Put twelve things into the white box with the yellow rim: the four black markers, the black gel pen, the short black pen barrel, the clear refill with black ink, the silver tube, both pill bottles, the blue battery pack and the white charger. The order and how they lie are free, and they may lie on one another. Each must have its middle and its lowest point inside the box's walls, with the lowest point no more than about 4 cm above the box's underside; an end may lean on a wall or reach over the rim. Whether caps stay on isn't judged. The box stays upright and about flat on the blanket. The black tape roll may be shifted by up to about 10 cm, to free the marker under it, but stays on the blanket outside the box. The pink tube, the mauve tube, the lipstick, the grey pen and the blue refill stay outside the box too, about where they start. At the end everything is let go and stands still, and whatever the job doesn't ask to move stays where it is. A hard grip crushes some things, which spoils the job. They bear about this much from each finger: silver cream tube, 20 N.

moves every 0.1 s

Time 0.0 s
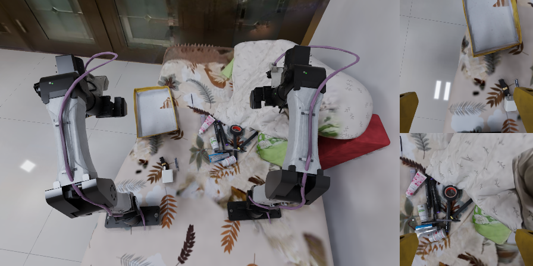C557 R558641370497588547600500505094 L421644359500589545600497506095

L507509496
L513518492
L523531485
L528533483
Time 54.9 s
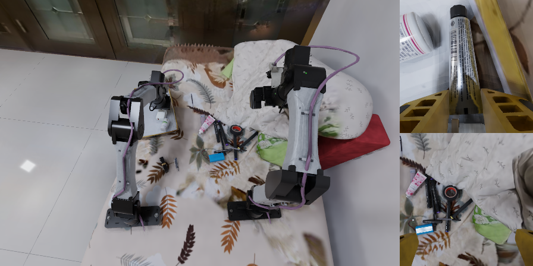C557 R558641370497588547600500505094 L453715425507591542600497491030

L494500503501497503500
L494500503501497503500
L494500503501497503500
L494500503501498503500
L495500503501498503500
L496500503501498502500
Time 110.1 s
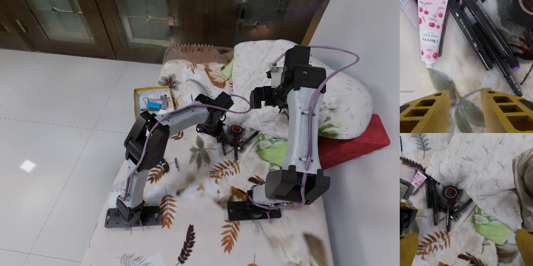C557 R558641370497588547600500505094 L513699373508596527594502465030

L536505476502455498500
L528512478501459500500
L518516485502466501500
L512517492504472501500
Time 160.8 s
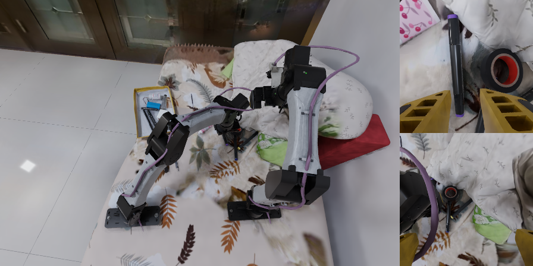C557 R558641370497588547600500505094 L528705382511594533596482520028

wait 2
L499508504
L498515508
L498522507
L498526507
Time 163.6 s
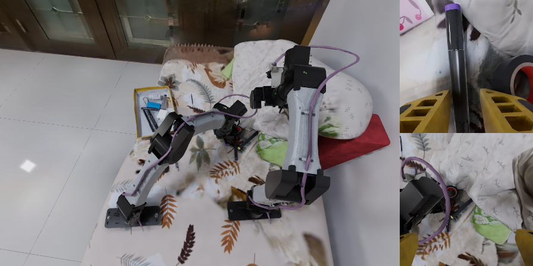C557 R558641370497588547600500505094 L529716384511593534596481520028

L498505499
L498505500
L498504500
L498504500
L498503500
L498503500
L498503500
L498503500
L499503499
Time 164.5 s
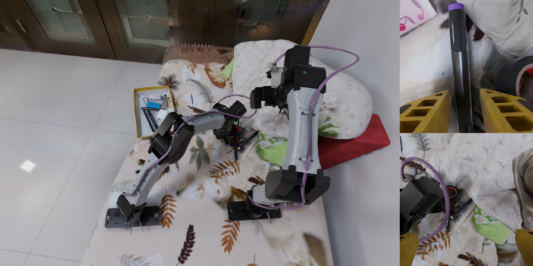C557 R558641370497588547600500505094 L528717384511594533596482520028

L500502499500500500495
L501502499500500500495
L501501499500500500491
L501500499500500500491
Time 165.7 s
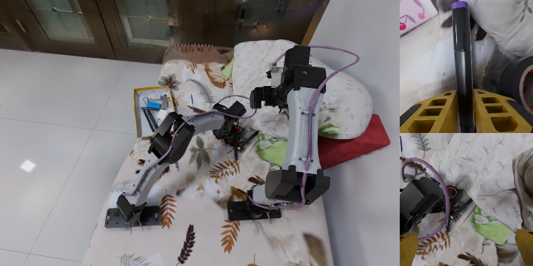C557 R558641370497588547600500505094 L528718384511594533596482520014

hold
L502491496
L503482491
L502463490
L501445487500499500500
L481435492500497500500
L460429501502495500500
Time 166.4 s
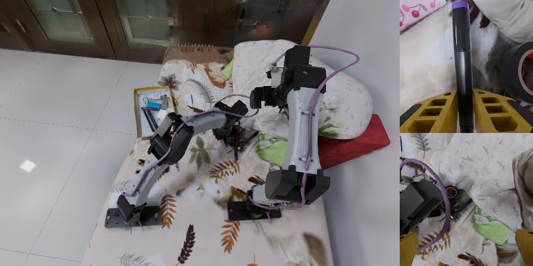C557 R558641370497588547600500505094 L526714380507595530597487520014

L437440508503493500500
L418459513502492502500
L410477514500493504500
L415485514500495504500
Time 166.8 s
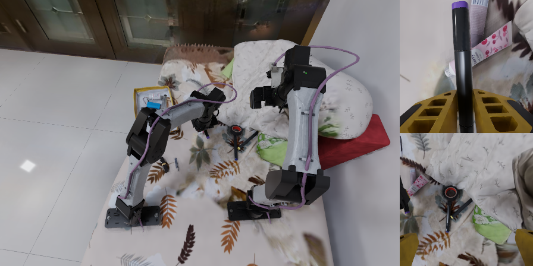C557 R558641370497588547600500505094 L503703384501596529595490531014

L424483515502497503500
L429478515504498501500
L434475516505499501500
L436476516505499501500
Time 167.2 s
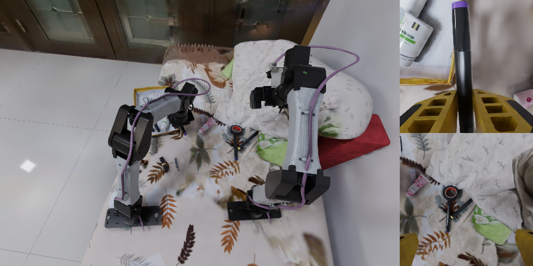C557 R558641370497588547600500505094 L474704389493596526592497539014

L440478515504500501500
L443480513503500501500
L448481511503500501500
L452480510503501500500
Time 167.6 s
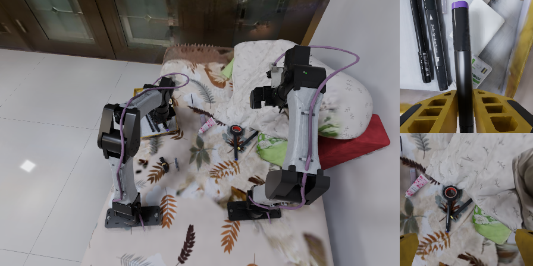C557 R558641370497588547600500505094 L454703394488596524590500544014

L457482509504501500500
L460483509504501500500
L468490509504501500500
L475498509504501500500
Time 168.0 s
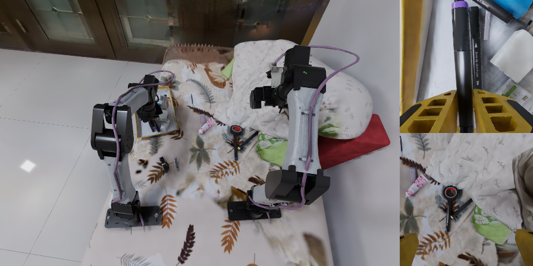C557 R558641370497588547600500505094 L440703396485596524589502546014

L485506508504502499500
L492513507503502499500
L497516507502502499500
L500516507502501498500
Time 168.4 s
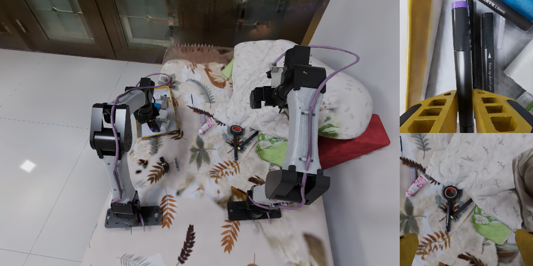C557 R558641370497588547600500505094 L436707397485596524589503546014

L500511507503501498500
L500507506503501498500
L500501506503501498500
L501498506503501498500
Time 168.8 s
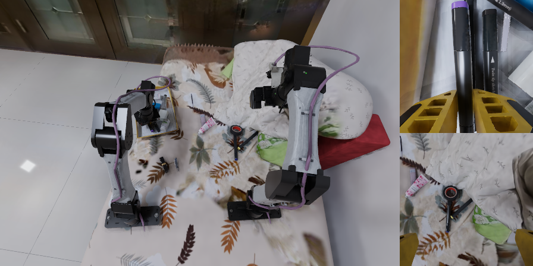C557 R558641370497588547600500505094 L436712397485596525589502545014

L501497504502501498500
L501497503
L501497502
L501497502
L501497502
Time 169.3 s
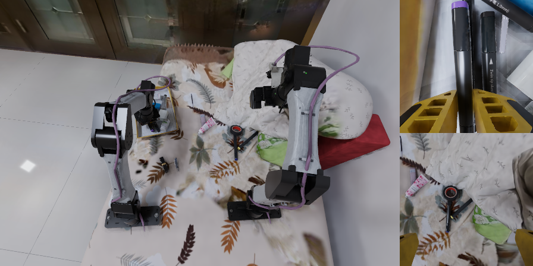C557 R558641370497588547600500505094 L436712398485596526589502545014

L501497502
L501497502
L501497502
L500497502
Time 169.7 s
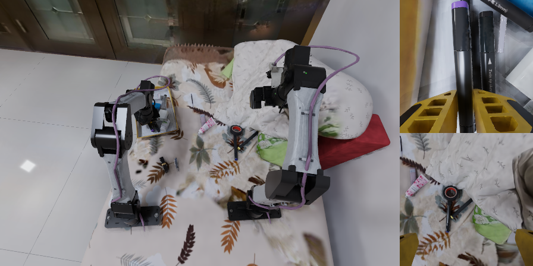C557 R558641370497588547600500505094 L436712398487596526590501545014

L500497502
L500497501
L500497501
L499497501
L500497501
L500497501
L499497501
L499497501
L500497501
L500497501
L499497501
L500497501
L500497501
L500497501
R497513502497492500500 L500497501501499500514
R494526505494484499500 L500497501501499500512
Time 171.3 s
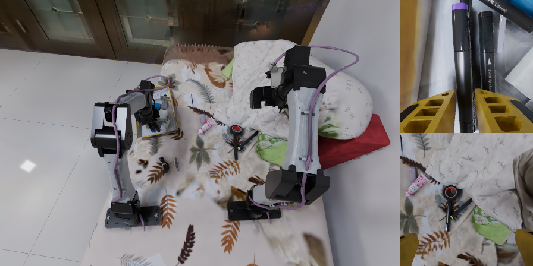C557 R557642370497589546600500507094 L437712398487596526590500544022

R489545508489472498500 L500485500501499500507
R487556512487464497500 L501473498
R486563515486459495474 L500454492502503501500
R485563515487456494474 L499436489505507501500
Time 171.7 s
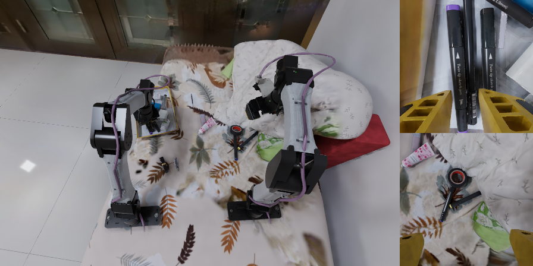C557 R555657372489595530595501533083 L436710397487596524590501544026

R484562515489454493461 L493424474508511501513
R482561514490452492475 L487422462509514501513
R483562513491452491471 L481432447507516502537
R486563512492453489483 L479445437503518502530
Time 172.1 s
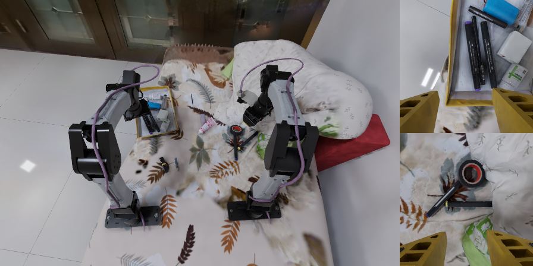C557 R550677377486598512572502570038 L432686389489592537594497535052

R487561513493455487491 L482456436502519502540
R488558514494457486500 L484460439501519502526
R486546517496464487500 L488465446501518501515
R486535518497470489500 L491468452501518500500
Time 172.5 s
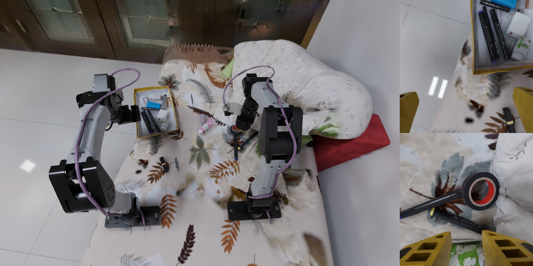C557 R544695381495600501537501593030 L423671371492590543598498522093

R492521511498481492500 L495476458500516500500
R497508507499489495500 L498479463500515499500
R502500503500495497500 L503486476500511499500
R502499501499497498500 L506490487501508499500
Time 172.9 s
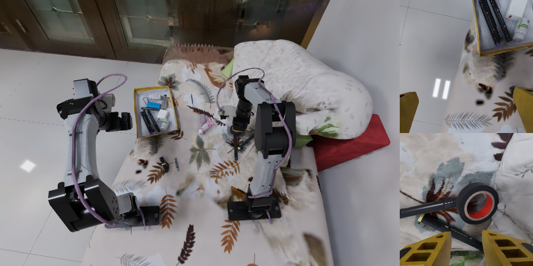C557 R541700384500600500523500597030 L419665360497590544599498510094

L508492495501506499500
L506492498502504499500
L505492499502503499500
L505491499503502500500
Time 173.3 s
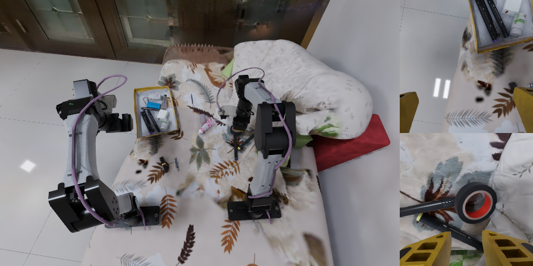C557 R542700385501600501522499598030 L420665359499590543600498507094

R501501498 L504491500503502500500
R501502496497499500500 L504491500503501500500
R501503495497500500500 L503491500
R501502495 L503491500
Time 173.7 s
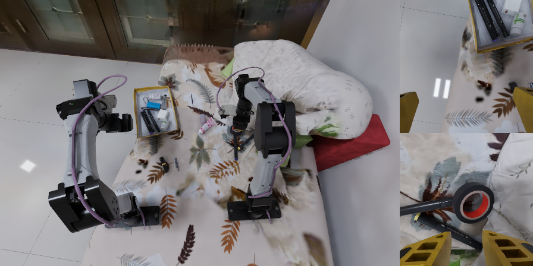C557 R542699385501600501521499598030 L420665359499590543600498507094

R500502495 L503491500
R500502495 L504491500503501500500
R500502495 L504491500
R501502495 L503491500
R500502495 L503491499
R500502495 L503491500
R500502495 L503491500
R500502496 L503491500
R500502496 L503491500
R500502496 L504491500
R500502496 L504491500503501500500
R500502496 L503492500
R500502496 L502492500
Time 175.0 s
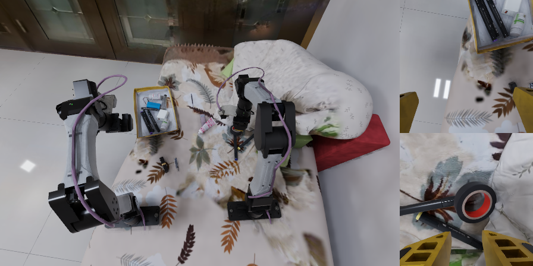C557 R542700385501600500521500598030 L420665359499590543600498507094

R500501497 L502492500
R500501498 L502492500
R500501498 L503492500
L503492500
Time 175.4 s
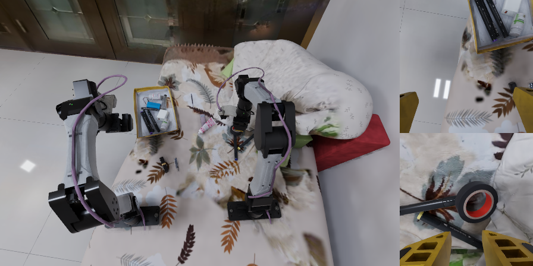C557 R542700384501600499521501598030 L420665359499590543600498507094

L502493500
L502494500
L502494500
L502494500
R497508497 L502494500
R494516495 L502494501
R494523495 L502494501
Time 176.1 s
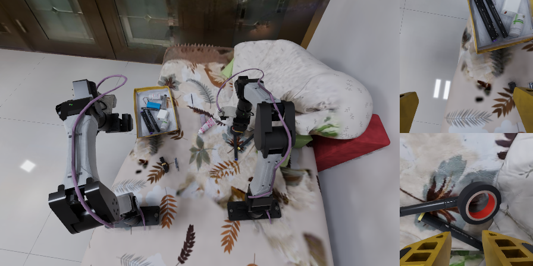C557 R542701384501600498521501598029 L420664359499590544600498507094

R494526497 L502494501
R496523503 L502494501
R497521506 L502494501
R497518506 L502495500
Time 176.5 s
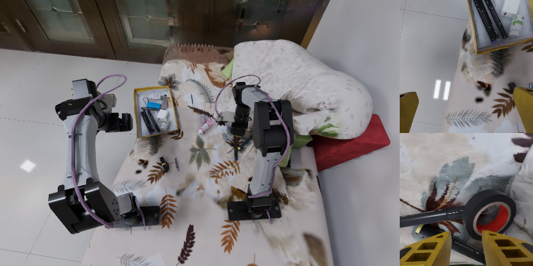C557 R541708382501600496521503598029 L420664359499590544600498507094

R498516505 L502497500
R498513504
R498511503
R498508502
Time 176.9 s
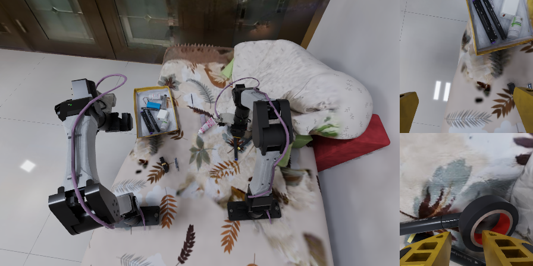C557 R541711383501600497521502598029 L420663359499589545600498507094

R498506502
R498505502
R498505501
R498504501
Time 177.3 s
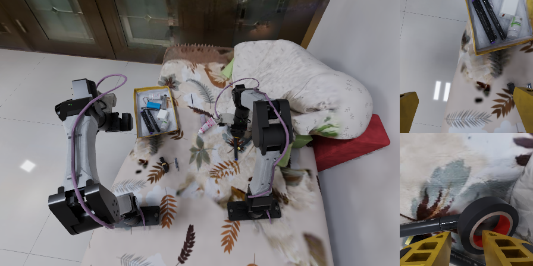C557 R541712383501600498521502598029 L421663359499589545600498506094

R499504500
R498504500
R499504500
R499504500
R498504500
R498504500
R499504500
R499504500
R499504500
R498504500
R499504500
R499503500
R499503500
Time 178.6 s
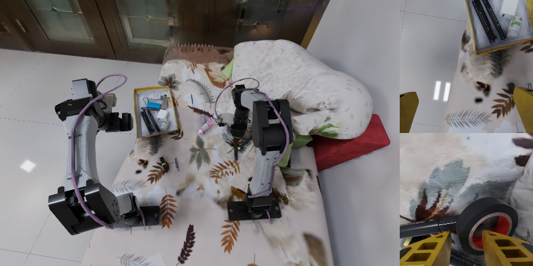C557 R541712383501600498521501598029 L421663359499589545600498506094

R499503500
R499503499
R499503499
R499503499
R499502500
R498502500
R499502500
R499502500500500500495
R499501500500500500495
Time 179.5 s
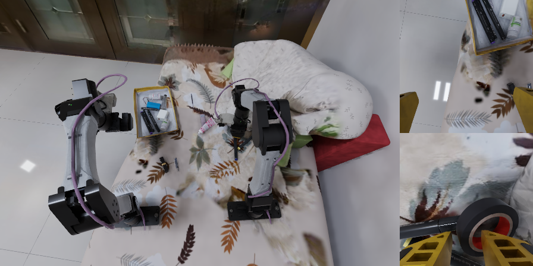C557 R541712383501600498521501598027 L421663359499589545600498506094

R499501500500500500491
R499501500500500500491
R499501500500500500491
R499501500500500500491
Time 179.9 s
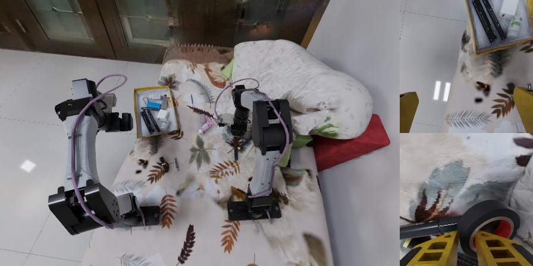C557 R541712383501600498521501598016 L421663359499589545600498506094

R499501500500500500492
R499501500500500500495
R499501500500500500495
R499501500500499500506
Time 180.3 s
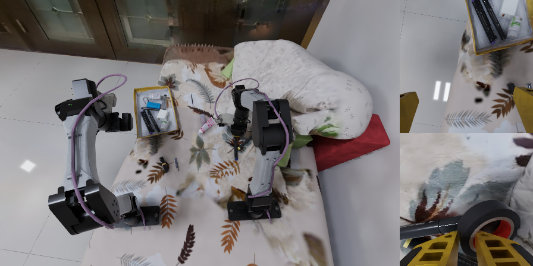C557 R541712383501600498521501598016 L421663359499589545600498506094

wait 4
R499493496
R499486493501500500500
R498476492504500500500
R497465491507500500500
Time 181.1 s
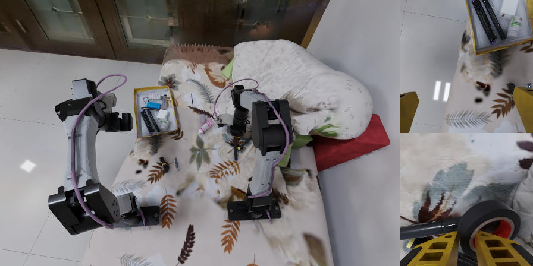C557 R540712382501600499520501598016 L421663359499589545600498506094

R489463494510500499500
R481466499512501499500
R474477501512502499500
R472486502511503499500
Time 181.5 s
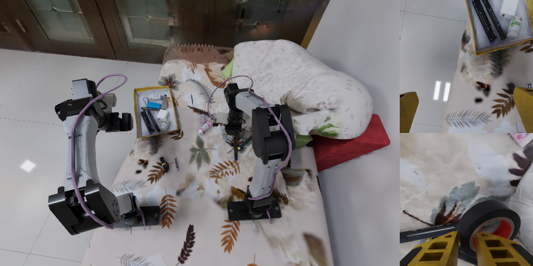C557 R533705381502600506518494598016 L421663359499589545600498506094

R474492505513504499500
R475493509515504499500
R485499511516504500500
R493504513516504500500
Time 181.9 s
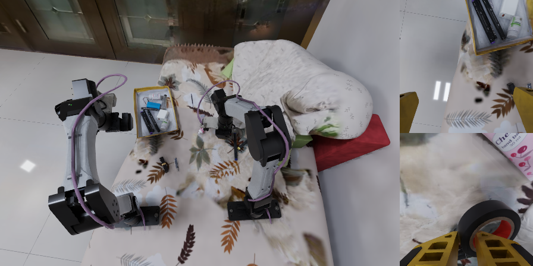C557 R523710379503599512516488598016 L421663359499589545600498506094

R500506514514504501500
R501504516513504501500
R501501518512503501500
R501501517510503501500
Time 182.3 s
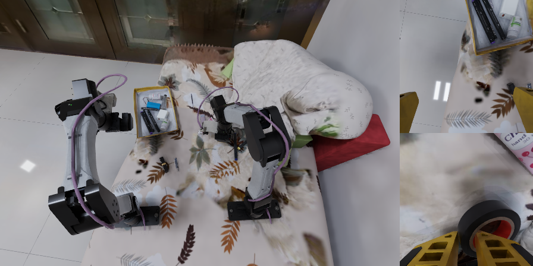C557 R524715380504598518518482597016 L421663359499589545600498506094

R501501514508502501500
R501502511506502501500
R502501509505502500500
R502500507504502500500
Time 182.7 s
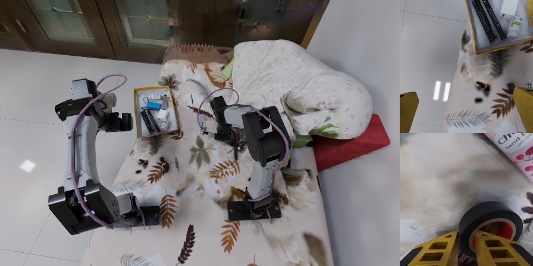C557 R523716381503598521518479596015 L421663359499589545600498506094

R503499506503502500500
R503499506502502500500
R503499505502502500500
R503499505502502499500
R503499505502502499500
R503499505502502499500
R503499505502502500500
R503499505502502500500
R503499505
R502499505
R502499505
R501499504
R501499504
R501499504
R501499504
R501498504
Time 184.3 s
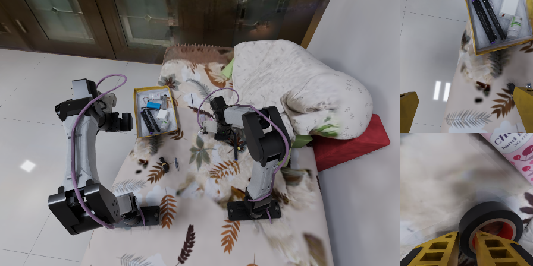C557 R523716381503597522519478596015 L421663359499589545600498506094

R501498503
R501498502
R501498502
R501498502
R501498502
R500498502
R501498502
R501498502501500500514
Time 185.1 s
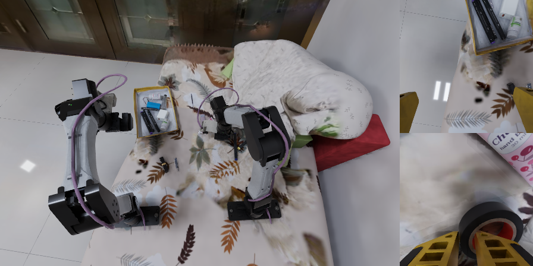C557 R523716382503597523519477595017 L421663359499589545600498506094

R501499501501500499512
R501498501501500499508
R501498500
R501498500
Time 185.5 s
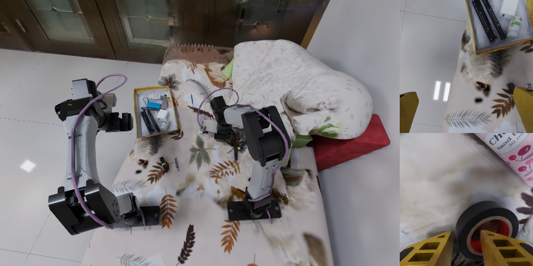C557 R524716382504597523519476595027 L421663359499589545600498506094

R501498500
R501486499
R501474498
R503466495500511506500
R505460493501523512500
